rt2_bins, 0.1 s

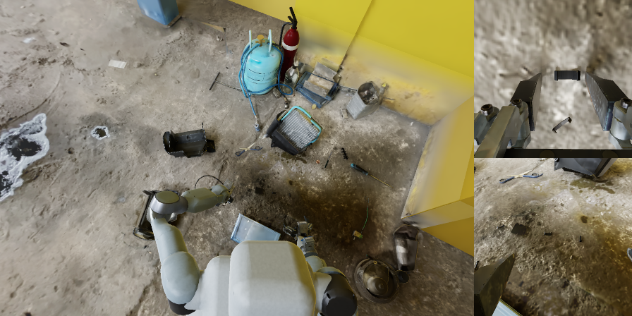R 305 -218 239, 81 10 -57, 13 -99 1, 101. L 453 132 13, 18 -10 -98, -50 -86 0, 40. Camera 53 53 1548, 40 2 -92, 2 -100 -1

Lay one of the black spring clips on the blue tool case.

0 128 128 128 128 128 128 0 128 128 127 128 128 128 157
